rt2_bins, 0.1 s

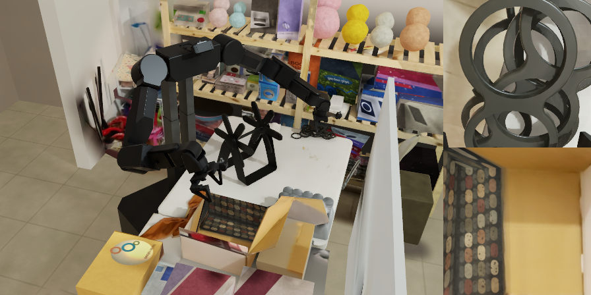R 625 -258 240, 43 26 -87, 52 -86 0, 99. L 365 620 43, -12 4 -99, 73 -68 -12, 78. Base. Camera 1568 -965 1233, -65 51 -56, 62 79 0

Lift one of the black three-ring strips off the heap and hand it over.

0 128 128 128 128 128 128 3 128 129 128 128 128 128 64 128 128 128
